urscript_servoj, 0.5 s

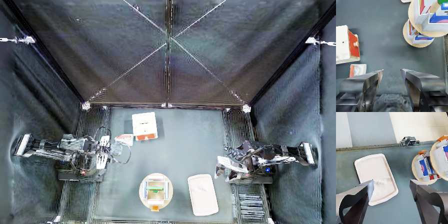R joints -2 -45 31 30 79 98, -103 -261 318, -48 38 -79, 23 93 30, 51. L joints -3 -44 30 2 78 -3, -3 254 290, 0 -43 -90, -100 1 -1, 31. Camera -224 9 1256, 44 -1 -90, 1 -100 2
servoj([-0.0315, -0.7785, 0.5441, 0.5254, 1.3804, 1.7111]) # right
rq_move(41) # right
servoj([-0.0450, -0.7598, 0.5286, 0.0279, 1.3566, -0.0583]) # left
rq_move(127) # left

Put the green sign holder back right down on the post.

halt
